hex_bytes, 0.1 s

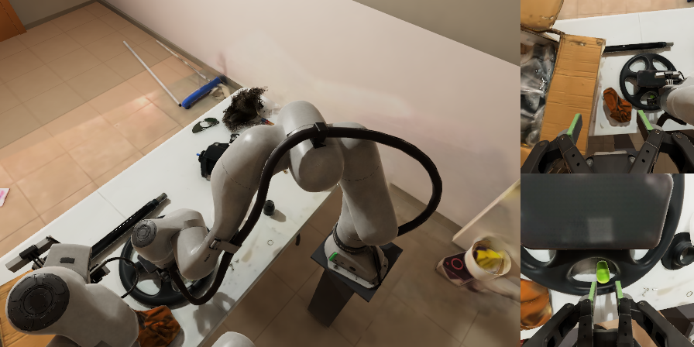R -240 1051 401, 11 99 12, 66 -16 73, 34. L -398 729 222, -36 89 29, 66 2 75, 90. Camera 1125, 0 80 60, 100 0 0

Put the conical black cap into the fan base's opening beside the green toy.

7F08CC7F38008008009DC800800800800800800011
